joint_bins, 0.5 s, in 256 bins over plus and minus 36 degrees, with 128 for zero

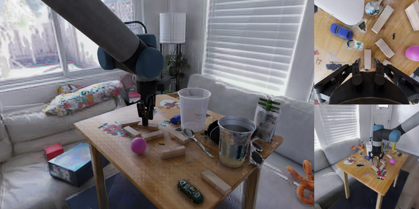R joints -187 -65 107 -132 -90 56, 585 63 39, 0 0 -100, -89 -45 0, 45. Camera 126 -455 388, 65 66 -39, 71 -71 -2

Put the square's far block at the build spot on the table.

128 130 129 125 128 128 135
